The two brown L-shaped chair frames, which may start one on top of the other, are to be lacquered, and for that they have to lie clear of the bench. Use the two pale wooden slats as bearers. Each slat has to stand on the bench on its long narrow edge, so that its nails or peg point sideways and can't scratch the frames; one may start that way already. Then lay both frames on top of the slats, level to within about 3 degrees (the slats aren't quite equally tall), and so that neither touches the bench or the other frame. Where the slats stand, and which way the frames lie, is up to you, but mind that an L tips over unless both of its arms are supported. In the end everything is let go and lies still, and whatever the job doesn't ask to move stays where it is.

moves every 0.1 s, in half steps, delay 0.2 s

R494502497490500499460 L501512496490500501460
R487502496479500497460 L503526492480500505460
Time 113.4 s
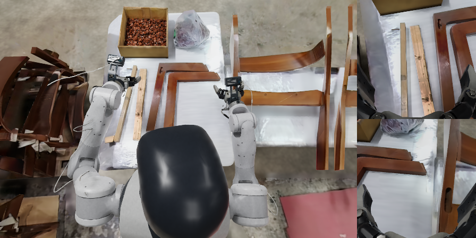C568 R559739389485529594599503515127e577759269 L444730401514560579599497485126e402735289

R479494495473500495460 L507534491472500506460
R477492495469500496465 L507540489467502506478e477454537
R473490495467498496477 L508542487467502506490e471444538
R473492495467500494490 L498542488465500513500
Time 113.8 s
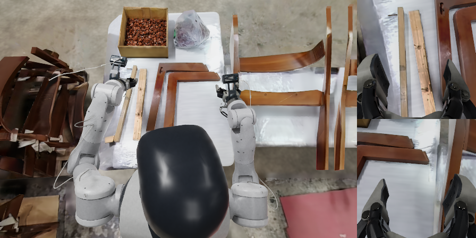C568 R556740387486549586599503514071e579755278 L445738397513575565599496485075e401730294

R473492497467500494500e596412576 L504546487465500511500
R473494495465498496500e667352575 L498546488467498512500
R497498494464500486500 L500556484465498511500e483422539
R489498495466500488500 L500560482465496511500
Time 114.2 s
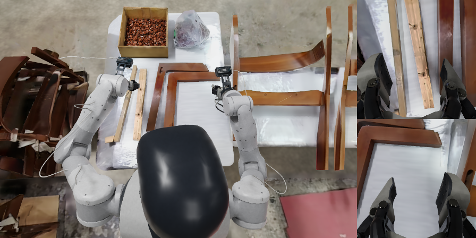C568 R549738384485570570599507514061e589741292 L446748392509589544599498485073e395717301

R483496496471500494500 L498564484475492509500
R485496496475502495500e515400540 L506566481481490507500
R486496498479502497500e504418532 L507564479484492504500e507490511
R496494502490502497500 L504540487490496501500e499482508
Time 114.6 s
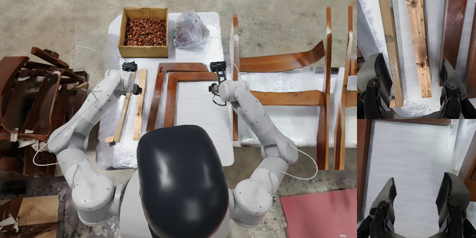C568 R545738382487585551599508513061e603716303 L447762387503597526600500490073e395708307

R492496501492500499500 L497528494498494502500
R483500494488498504500 L499530494502492502500
R483500494488500504500 L502534488500494502500
R490500497492500501500e497470508 L502530488e494486501
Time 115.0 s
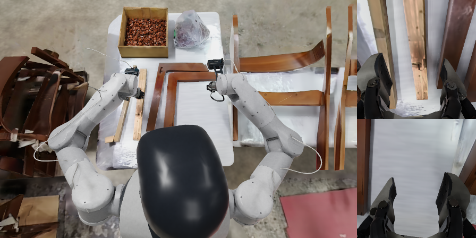C568 R543737382487589545599508512061e603708307 L448768385501597522600500494073e395707307

R490500497494500501500 L503522494500496500500e492480503
R494498501496500501500 L496514497
R492500499494500503500 L501514496
R492500497494500501500e502470504 L503514496500498500500
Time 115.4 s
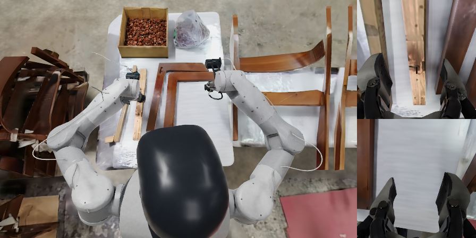C568 R540737381486591539599511512061e602703308 L448774383500598522600500498073e394707307

R494500497494500501500e504462503 L501518494500496500500e498490502
R502498500 L503516494e497488504
L496506499
hold
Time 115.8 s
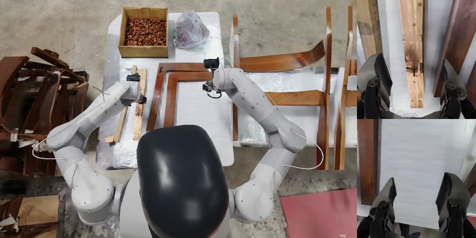C568 R538737380484592535599512512061e602699309 L449777383500598522600500499073e394706307

hold
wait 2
R485500496495500507500 L500524500
R471500492492500513500 L500548500
R460502489490500517500 L499572494
